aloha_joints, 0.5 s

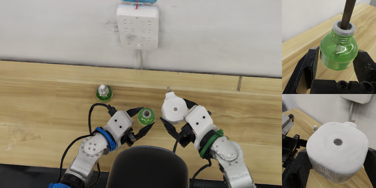R joints -11 -28 14 -27 20 32 27, 270 -35 183, 58 74 -35, 78 -62 -3, 61. L joints -9 15 -15 15 -4 -8 -29, 269 30 85, 65 -68 -34, -72 -70 2, 43. Camera 15 7 1175, 28 4 -96, 14 -99 0
[-0.160, 0.267, -0.269, 0.255, -0.072, -0.133, -0.500, 0.53, -0.185, -0.488, 0.241, -0.465, 0.349, 0.551, 0.466, 0.75]

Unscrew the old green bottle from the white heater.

[-0.119, 0.102, -0.281, 0.722, 0.067, -0.527, -0.191, 0.38, 0.013, -0.238, 0.310, 0.274, 0.077, -0.260, 0.303, 0.59]
